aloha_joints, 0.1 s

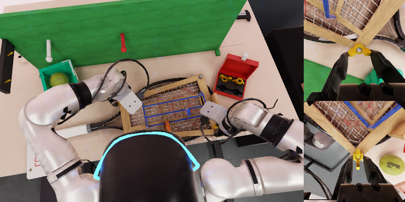R joints -92 -107 96 -43 83 70 9, 137 -242 65, 0 0 -100, 72 -69 0, 24. L joints -107 47 -108 -2 -16 7 -63, 280 78 67, 0 0 -100, -62 78 0, 45. Camera 59 -4 692, 31 -4 -95, -11 -99 0
[-1.861, 0.823, -1.883, -0.032, -0.281, 0.128, -1.104, 0.56, -1.613, -1.874, 1.672, -0.745, 1.454, 1.222, 0.162, 0.29]

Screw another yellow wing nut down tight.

[-1.861, 0.823, -1.883, -0.032, -0.281, 0.127, -1.104, 0.42, -1.595, -1.859, 1.674, -0.601, 1.896, 1.214, -0.206, 0.77]
